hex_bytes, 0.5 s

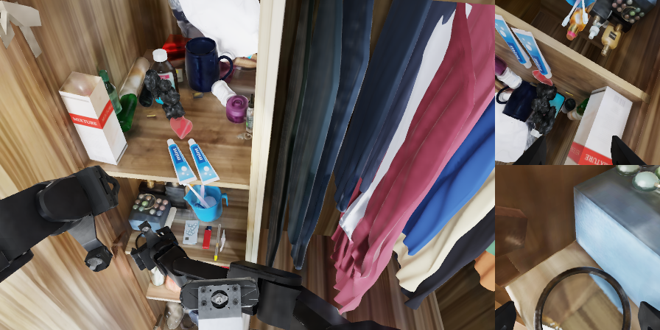R -279 957 528, -61 50 61, 70 0 71, 83. L -227 468 353, 12 67 73, -89 40 -22, 43. Camera 983, 2 75 66, 100 -3 0

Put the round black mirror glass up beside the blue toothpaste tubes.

7B780F8628918B47BB28D8008008008008008008DA
